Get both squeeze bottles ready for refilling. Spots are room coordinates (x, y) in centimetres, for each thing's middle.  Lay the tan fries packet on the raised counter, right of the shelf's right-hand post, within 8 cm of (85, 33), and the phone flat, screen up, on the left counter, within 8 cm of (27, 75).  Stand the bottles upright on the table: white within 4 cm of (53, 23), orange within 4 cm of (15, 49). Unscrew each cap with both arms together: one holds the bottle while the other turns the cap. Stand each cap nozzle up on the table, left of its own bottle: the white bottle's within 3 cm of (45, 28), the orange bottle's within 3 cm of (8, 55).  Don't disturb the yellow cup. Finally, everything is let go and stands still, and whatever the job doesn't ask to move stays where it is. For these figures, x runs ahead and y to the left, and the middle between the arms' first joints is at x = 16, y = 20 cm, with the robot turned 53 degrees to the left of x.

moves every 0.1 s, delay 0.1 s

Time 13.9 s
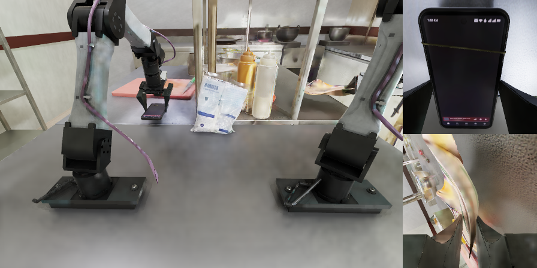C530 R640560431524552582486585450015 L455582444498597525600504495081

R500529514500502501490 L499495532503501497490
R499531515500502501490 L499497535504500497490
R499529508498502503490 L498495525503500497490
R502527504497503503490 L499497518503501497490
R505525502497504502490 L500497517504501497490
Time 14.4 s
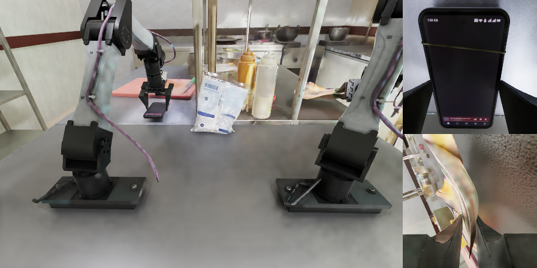C530 R638566436522549584487587453015 L454585451497597524600504496081

R504526503497504501490 L501499517504501497490
R504526502497504501490 L501499518504501497490
R503525501497503501490 L501498518505501497490
R504525500496504502490 L501498518505501497490
R504525500496504502490 L500499516504501497490
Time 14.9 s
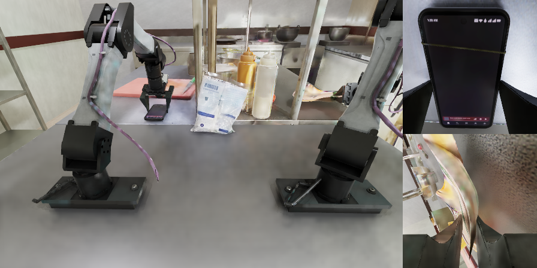C530 R638569438522548585487588454015 L455588453498597525600503496081

R504524501497504501490 L500501514503501497490
R505521500497504501490 L499500513503501497490
R504519499496504501490 L499500511502501497490
R504517498496504501490 L499499511502501497490
R504516498497504501490 L499499511502501498490
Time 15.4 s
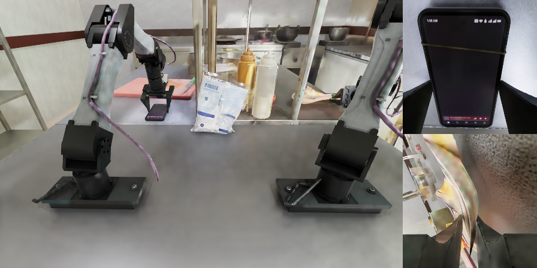C530 R638571438522548585487588454014 L455589454499597526600502496081

R504516498497504501490 L499499510
R504516498496503501490 L499499509
R503514498497503501490 L499499507
R503508499 L499499504
R502504499 L499499503
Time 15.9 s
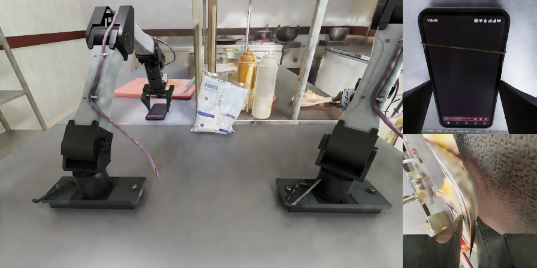C530 R639575438524551583485586452014 L455589456500596527600501495081

hold
hold
hold
hold
R500501500499500500538 L501499500500500499514
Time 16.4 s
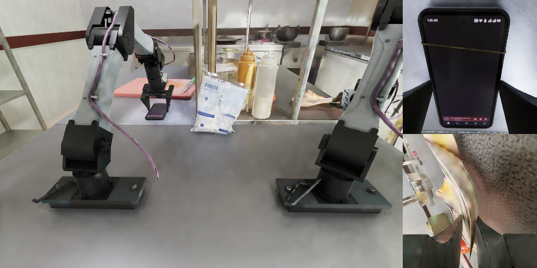C530 R639575438524550583485586452014 L455589457500596527600501495081

R500501500499500500538 L501499501500500499507
R500501500500500500527 L501499501500500500506
hold
R498496493 L501494498
R496491487 L501486497
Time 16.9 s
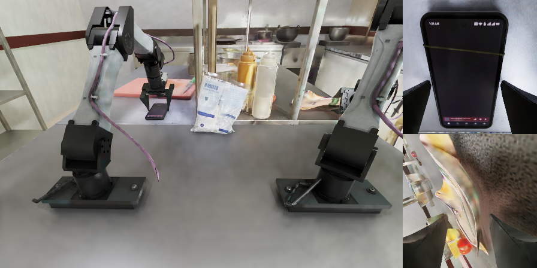C530 R639576437524551582484586451051 L455588457501596528600501495086

R494483477 L503477491501502500500
R493470471 L506471486503504499500
R492463467502498496500 L510469474505507498500
R492458469504496493500 L515466467508509497500
R485459473504491488500 L517468463509511496500
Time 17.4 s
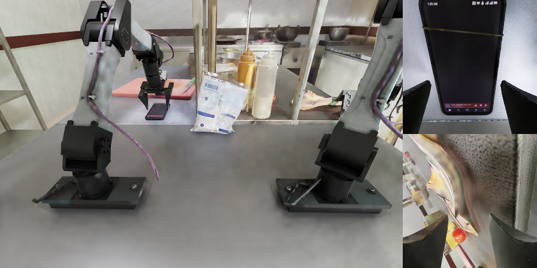C530 R634573426524555580481584449051 L455583452503596529600499492086

R478464474504487484500 L520474459508512496500
R472469476503484481500 L522480456507513496500
R470471478502482478500 L521484454506513496500
R469472481501481476500 L521484455506513496500
R468472483501480475500 L520484456507513496500
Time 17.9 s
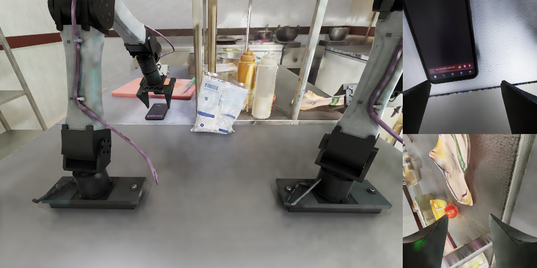C530 R624565416522551583504585447051 L461576437512592538597496478086

R468472486502480475500 L521484456507514496500
R465472489502479475500 L521485455507514496500
R465471490502479475500 L522487456507514496500
R465471491502479475500 L523488456507513496500
R466470492502479474536 L524490457507513496500
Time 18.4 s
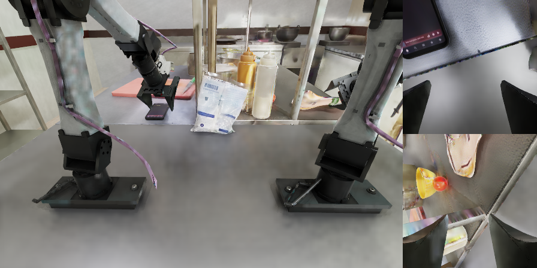C530 R610557411516548586537578450051 L468571421523587544592494462086

R465471493502480475536 L525491457507513496500
R466472493502480474520 L526492458507513496500
R468472493501482474500 L526493459506513496500
R471472494501483474500 L527495460506512496500
R474468496503484474500 L528496461506512496500
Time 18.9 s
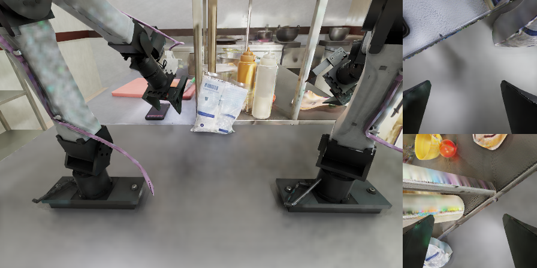C530 R593551407504549587566564461087 L478567407535581548584495447086

R476462499505484473500 L529497462506512496500
R477457501506484472500 L528498463506510496500
R477455503507484472500 L528499465505509496500
R478457503507484473500 L527500466505508497500
R478459504506485474500 L526501469505507497500
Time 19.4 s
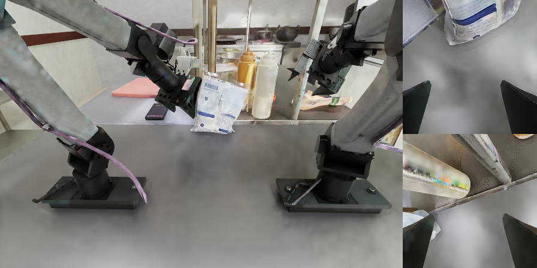C530 R579544405495551586588543479087 L493564394550573546572495430086

R478460504506485474500 L525502469505507497500
R489465504507491480500 L513503479503503499500
R491469506508492482500 L511504481503502499500
R490472507507493483500 L511503482504501499500
R487473507506491484500 L513503480503503499500
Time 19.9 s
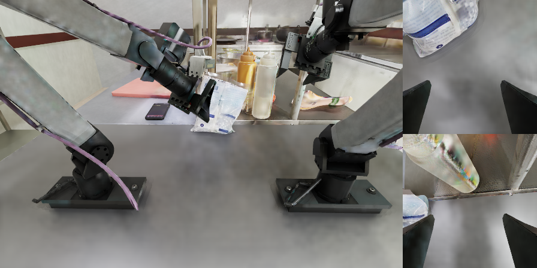C530 R569540405492553585597522496087 L504563386558568545563497422086

R494475507506495488500 L505504486
R497479508506496490500 L503504489502500499500
R496481509505496491500 L503504488502500499500
R494481510506495491500 L503505487502500500500
R495480510506496492500 L502505488502500500500
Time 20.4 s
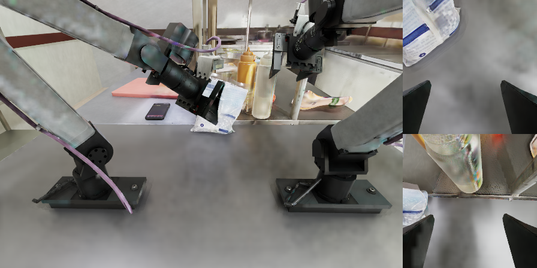C530 R565540407491555583599511504087 L509562382561566544559499419086

R496479510507496493500 L501505490
R496478511507496493500 L500505490501500500500
R495478511507496494500 L500506490
R496477511507496494500 L500506490501500500500
R498477509507498496500 L497507492
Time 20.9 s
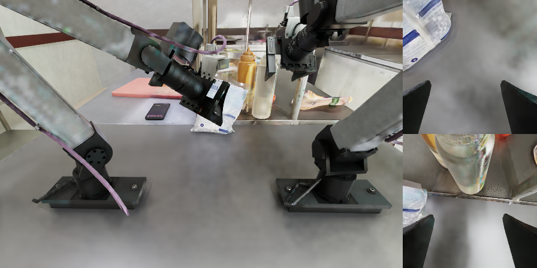C530 R563542408491556582600504509087 L512561380564564544557500418086

R500476508507499497500 L495508494
R501476507507499498500 L494508495
R501476507507499498500 L494507495
R500476507507499499500 L494508495
R500476507507499499500 L494508495
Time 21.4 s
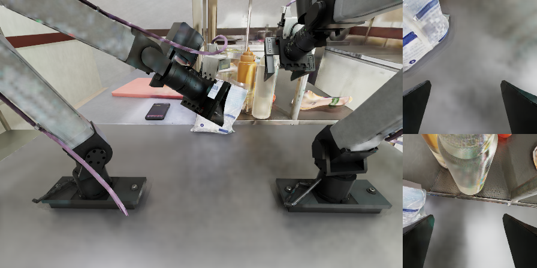C530 R562540409491555583600502509087 L512562379563564544557500418086

R500481505506499499500 L495504496
R500489502504499499500 L497500498
R500494500 L499498499
R500495499
R500495500
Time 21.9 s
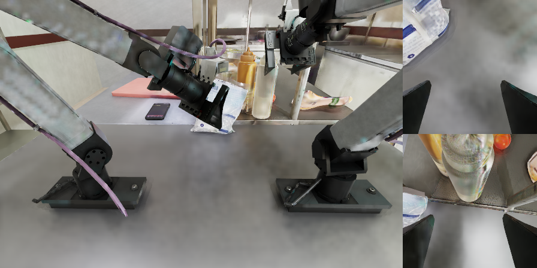C530 R563536410491552585599501510087 L510563378563564545558500419086

R500497500
hold
hold
hold
R499504506
R498508513
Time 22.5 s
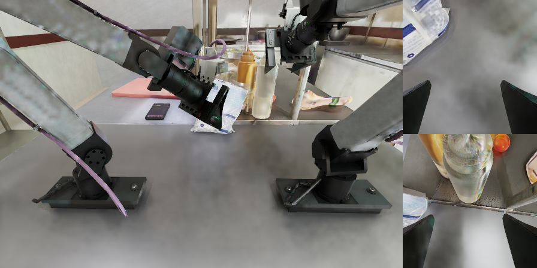C530 R563535411491550586599500510087 L510563378562564545558500419086

R497518523
R496527529496500500500
R496530528495500500500
R496527524496500500500
R497520521497501500500
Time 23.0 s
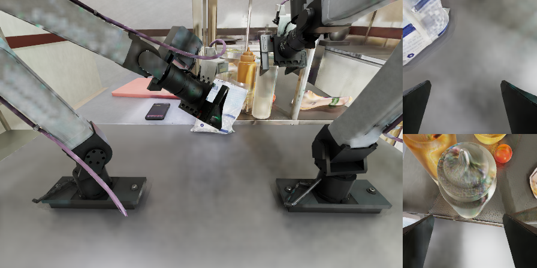C530 R562541422491549587599500510087 L510563378563564545558500419086

R498514513
R499513511
R499512511
R498513511
R498514509497500500500
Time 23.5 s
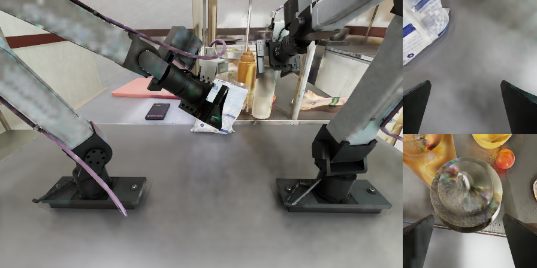C530 R561544428491549587599500510087 L510563378563564545558500419086

R498512508
R498511509
R499512509
R499512508
R499511504
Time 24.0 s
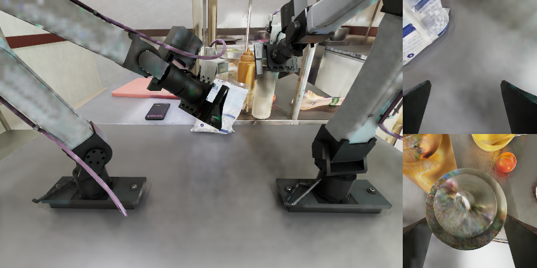C530 R561546431491549586599500510087 L510563378563564545558500419086

R499509502
R499508502
R499508501
R499508501
R499507501
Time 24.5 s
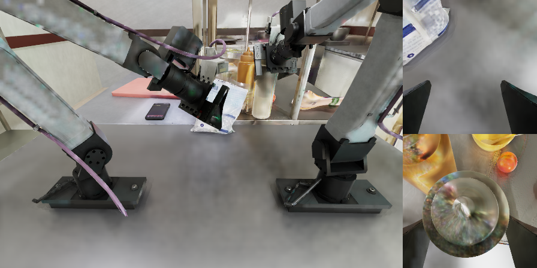C530 R561547431491550586599500510087 L510563378563564545558500419086

R499504500
hold
hold
hold
R500500500500501501460
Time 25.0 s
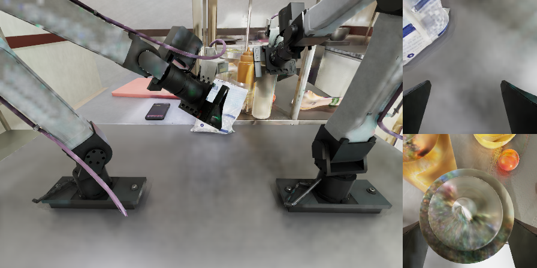C530 R560548431491551586599500511087 L510563378563564545558500419086

R500500500500501501460
R500500500500501501460
R500500500500500501460
R500500500500500501460
hold
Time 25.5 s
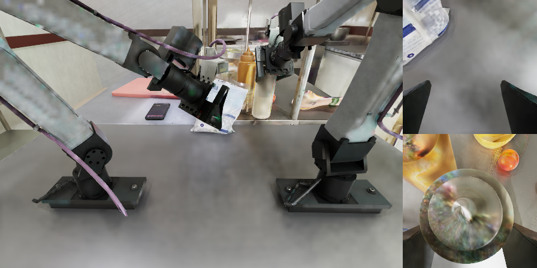C530 R560548432491551586599500510070 L510563378563564545558500419086

R500493498
R501486496
R506484485500502500490
R512483474502503500490
R516484465503505500490
R517486461505505500490
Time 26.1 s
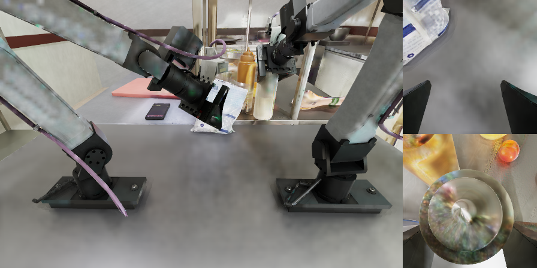C530 R561547425491554583600501510070 L510563378563564545558500419086

R520490460504507500490
R520493460504507500490
R519495460503507500490
R518495460503507500490
R518496461503507499490
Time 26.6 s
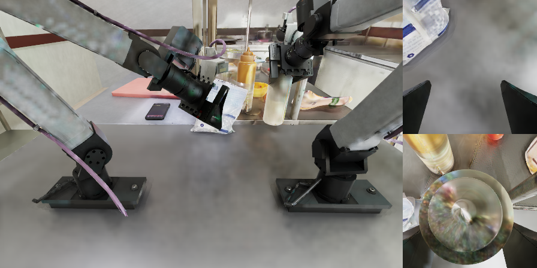C530 R567545408497554584600501503070 L510563378563564545558500419086

R518497461504507499490
R518498462504507499490
R517499462503507499490
R512499475503505500490
R511503479503504500490
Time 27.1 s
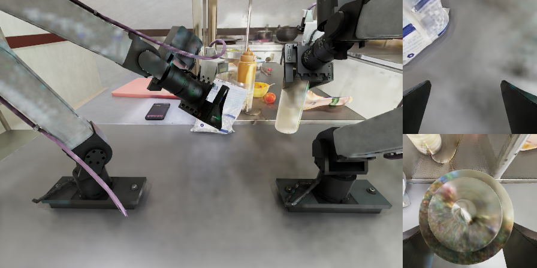C530 R572543393504552585600501495070 L510563378563564545558500419086

R510508480502504500490
R509512477500503500490
R505508486
R502510493
R500513496
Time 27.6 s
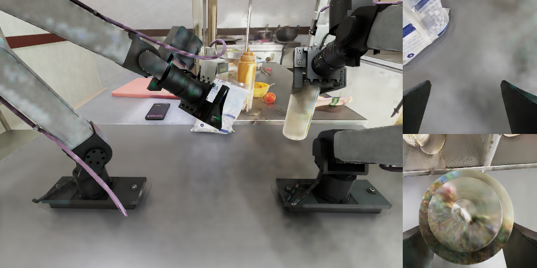C530 R575546387508552585599501490070 L510563378563564545558500419086

R500515496
R500512498
R500509499503499499490
R500509499503499499490
R500510499
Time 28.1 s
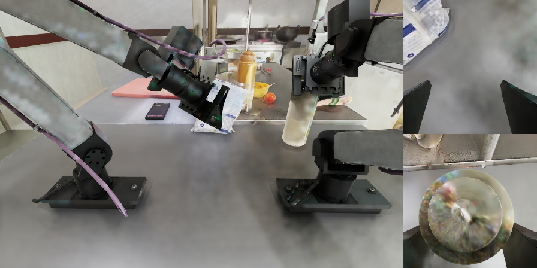C530 R575551386508553585599501490070 L510563378563564545558500419086

R501509499
R501507499
R501503499
R501501500
hold
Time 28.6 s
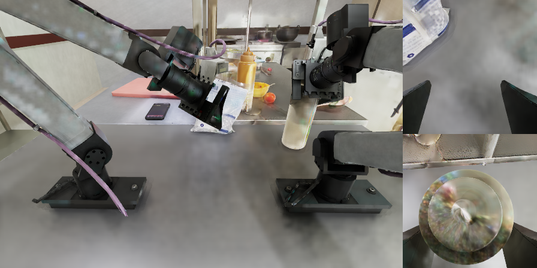C530 R575552385508553585599501490070 L510563378563564545558500419086

hold
hold
hold
hold
hold
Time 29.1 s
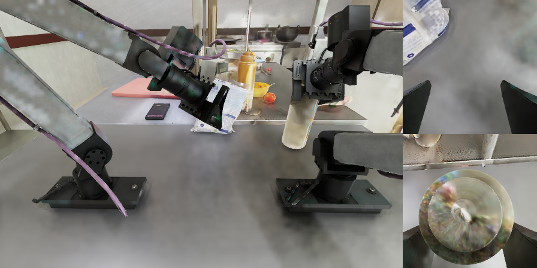C530 R576553385508551586599501490070 L510563378563564545558500419086

hold
hold
R500501500500500500518 L508502500501501499500
R500501500500500500518 L515503501502501497500
R500501500499500500516 L526508501503502495500
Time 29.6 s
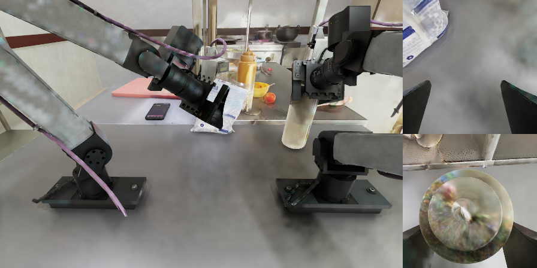C530 R575551386508547588600501491086 L513562378566561545557500418086

R500506497497500500500 L530515501503502495500
R500503497492499500500 L532519500502502495500
R500499497488499500500 L532519500502501495500
R499486500484497500500 L532518501502501495500
R499472503484496500500 L532519501502501495500
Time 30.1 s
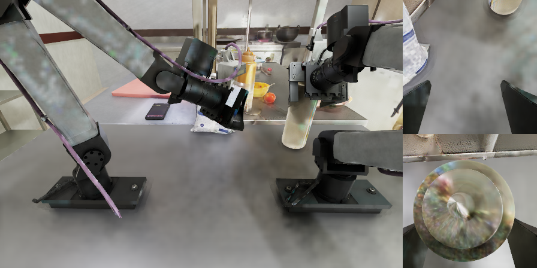C530 R575553384507561579600500492087 L529565378576548544551499414086

R500469505483496499500 L533518502502501495500
R500470505482495499500 L535517502503501495500
R500474505482495499500 L538513503503501493500
R499476505482495499500 L541507505504502492500
R499480505481495499500 L543504507505502491500
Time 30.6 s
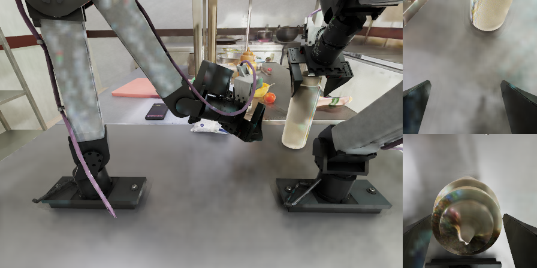C530 R575546383503584554600499497087 L543572377582539542546498411086

R500481505482495499500 L544504507505502491500
R500483506482495499500 L544507507505502492500
R500486505481494499500 L543508508505502492500
R500488505481494499500 L543507510506503491500
R499489505481494499500 L543507511506503491500
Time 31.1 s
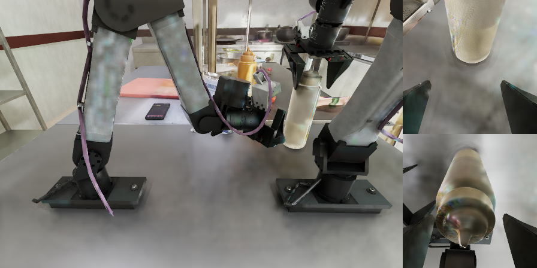C530 R576541382499597523600500502087 L560574379588524541542497409086

R499490505482494499500 L540507512505504493500
R500492506485494498500 L535506511505504494500
R500493505488495498500 L530503509504504494500
R500494504493496498500 L521502507503503496500
R501495504498497498500 L518503506503503497500
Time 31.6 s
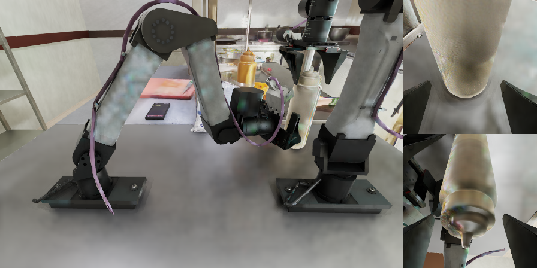C530 R575539383497600500600503507087 L572576382591515539540498408086

R501496503500498497500 L517502507503502496500
R501497502500498497500 L517503507503502496500
R501497502500498497500 L515505506502502498500
R501497502 L514504506502502498500
R501497502 L514502506502502497500
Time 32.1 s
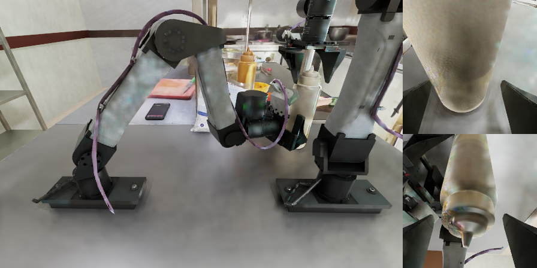C530 R575538383498600500600502509087 L577577383592511537538499407086

R501499501 L513503507502502497500
L512504507502502498500
L509504506
L507503505
L505503505
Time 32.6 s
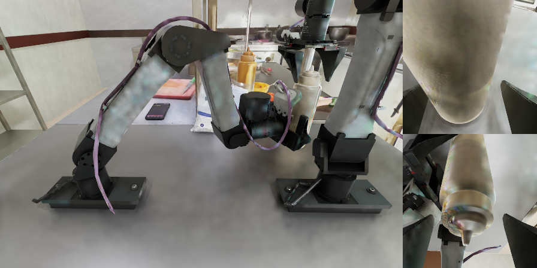C530 R576538384500600500600500509087 L579577383593508537537499407086

L505502505
L505503505
L505502505
L503502504
L501501503
L501500503
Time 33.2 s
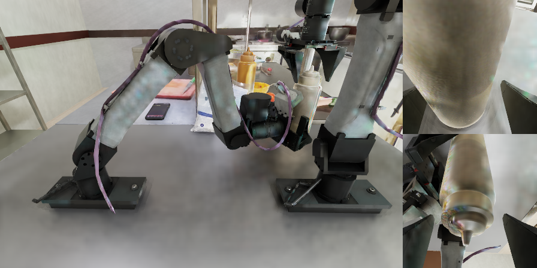C530 R575538384500600500600500509087 L581577384593508535535500406086

L500500503
L500500502
hold
hold
hold
R499500501500500501460 L500500501500499500460
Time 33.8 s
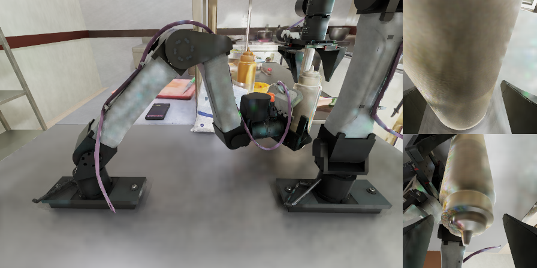C530 R575538384500600500600500509087 L581577384593507535535500406086

R499501503500500501460 L500500501500499500460
R499501503500500501460 L500500499500500500460
R499500502500500500460 L500500499500500500460
R499500502500500500460 L500500499500500500460
R499500502500500500460
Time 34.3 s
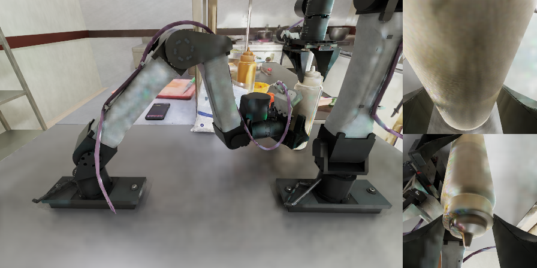C530 R575538384500600499600500510057 L581577385593507536536500407070

R499500502500480500490
R499500502501459501490
R500500501500440501490
R501500500500431501490 L501500498
R502500499500426501490 L501500497
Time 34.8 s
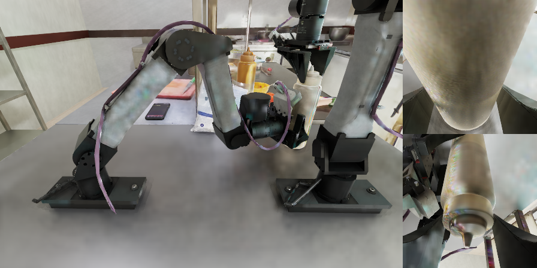C530 R575538384500600498586501551057 L580577386592507538538499407070

R502500497501425501490 L501500497
R502499496501425501490 L501500497
R502499497501425501490 L501500497
R502499498501425500490
R502500499501424500490
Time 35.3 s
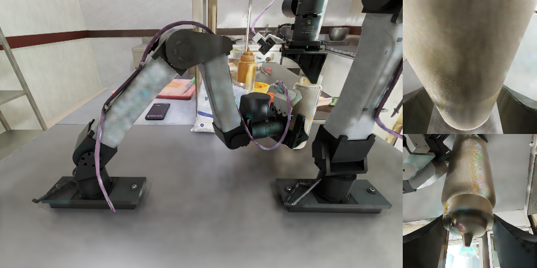C530 R576537383500600498513502599057 L580577386593507537537500407070

R502502499500445500490
R501503499499466500490
R501499499500483500490
R501495499500491500490
R501495499501495500490
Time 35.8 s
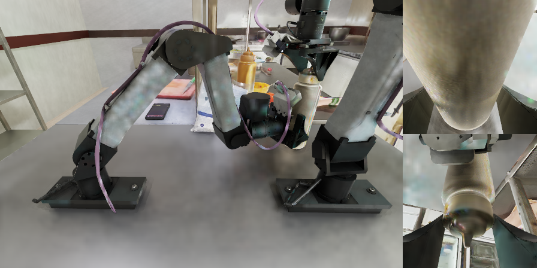C530 R577536383500600497467503594057 L580577386593507537537500407070

R501492501503497500490
R501491501504499500490
R501488501505499500490
R502487501506500500490
R502487501506500500490
